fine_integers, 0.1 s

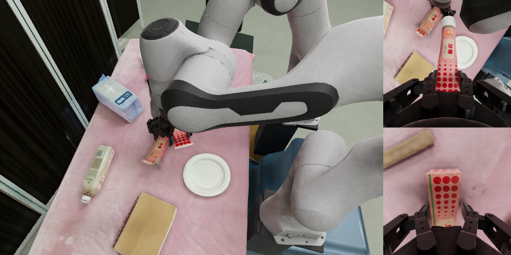R 485 60 23, 1 16 -99, -99 13 1, 54. L 364 204 323, -8 0 -100, -84 -53 6, 36. Camera 241 564 902, 14 -56 -82, -97 -25 0
48547,6050,2252,-19883,22682,1734,5402,36393,20363,32272,27156,-14995,-1011,3634

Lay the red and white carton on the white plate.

48603,6050,2313,-19856,22651,1722,5283,36386,20346,32266,27173,-14978,-1018,1873
